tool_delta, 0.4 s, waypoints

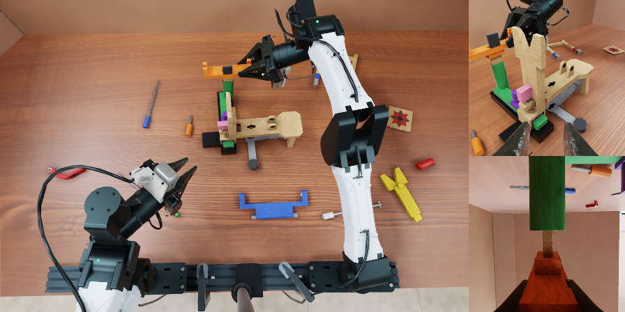R 20 636 444, -92 39 -9, 8 -3 -100, 28. L -99 589 169, 67 20 72, 73 2 -69, 25. Camera 787, 0 95 31, 100 0 0

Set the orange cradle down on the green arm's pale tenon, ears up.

R501500500500500499488 L500500500500500500501
